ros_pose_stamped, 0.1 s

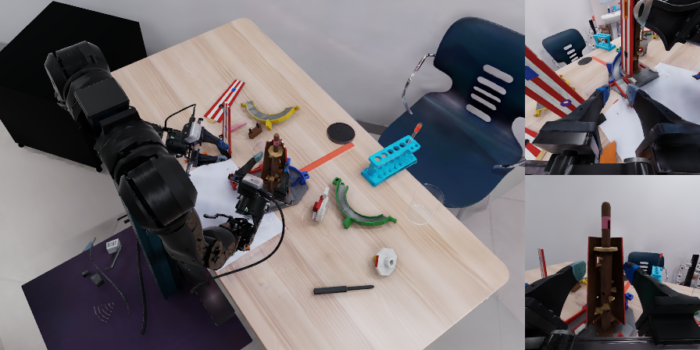R 323 -21 166, 82 45 36, 48 -88 1, 61. L 262 109 95, 75 -63 -20, -66 -72 -20, 26. Camera -98 -572 1094, 33 47 -82, 83 -56 1
right_pose: {position: {x: 0.3228, y: -0.0209, z: 0.1656}, orientation: {x: -0.548, y: -0.144, z: -0.798, w: 0.204}}
right_gripper: {position: 0.0611}
left_pose: {position: {x: 0.2620, y: 0.1087, z: 0.0948}, orientation: {x: 0.696, y: -0.337, z: 0.614, w: 0.157}}
left_gripper: {position: 0.0259}

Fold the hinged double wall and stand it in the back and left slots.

right_pose: {position: {x: 0.3227, y: -0.0210, z: 0.1656}, orientation: {x: -0.550, y: -0.143, z: -0.797, w: 0.204}}
right_gripper: {position: 0.0569}
left_pose: {position: {x: 0.2620, y: 0.1088, z: 0.0949}, orientation: {x: 0.696, y: -0.337, z: 0.614, w: 0.158}}
left_gripper: {position: 0.0272}
